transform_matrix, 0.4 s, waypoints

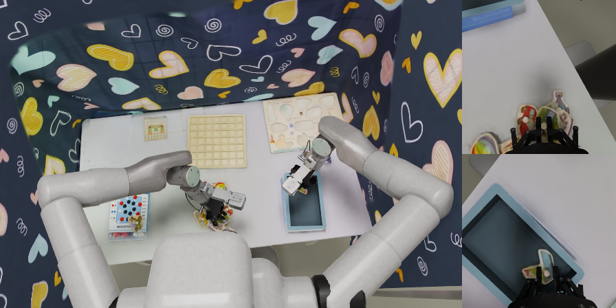R 349 -281 38, -21 23 -95, 74 67 -1, 18. L 266 -12 40, -30 -38 -87, -90 41 13, 8. Camera 27 -40 1206, 36 -2 -93, -9 -100 -2
right matrix: -0.633 0.744 -0.215 0.349 0.707 0.668 0.231 -0.281 0.316 -0.006 -0.949 0.038; gripper: 0.018
left matrix: -0.310 -0.901 -0.303 0.266 -0.826 0.413 -0.383 -0.012 0.470 0.131 -0.873 0.040; gripper: 0.008

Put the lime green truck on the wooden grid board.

right matrix: -0.634 0.746 -0.203 0.351 0.709 0.665 0.235 -0.281 0.310 0.005 -0.951 0.066
left matrix: -0.317 -0.901 -0.296 0.268 -0.825 0.417 -0.383 -0.014 0.468 0.123 -0.875 0.064; gripper: 0.000
